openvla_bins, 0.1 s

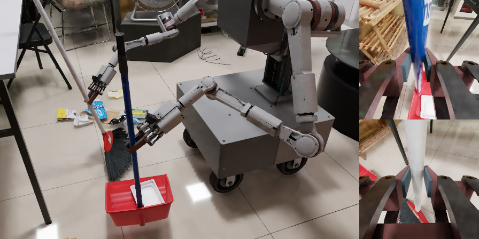R -438 -92 1573, -48 85 -20, -74 -28 62, 21. L -152 86 1031, -77 64 -1, -45 -53 72, 19. Base. Camera 1209, 0 -83 -56

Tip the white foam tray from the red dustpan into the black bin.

124 129 129 128 122 127 0 127 126 126 130 127 128 0 128 128 128
